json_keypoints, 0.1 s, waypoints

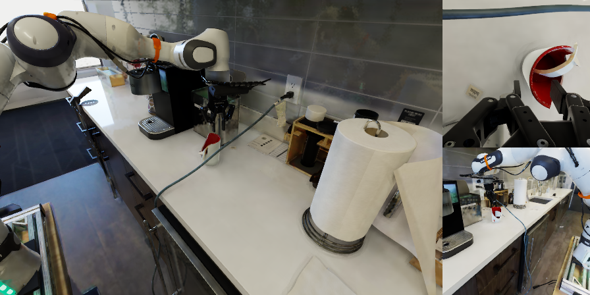R 714 17 342, -11 -15 -98, -96 26 7, 40. Camera 244 -578 749, 53 65 -55, 77 -63 0
{"arm": {"points": [727.2, 35.2, 459.4, 742.6, 8.9, 339.5, 684.7, 24.8, 343.7]}}

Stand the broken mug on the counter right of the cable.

{"arm": {"points": [725.6, 32.1, 430.5, 741.4, 6.7, 310.4, 683.6, 22.2, 314.5]}}
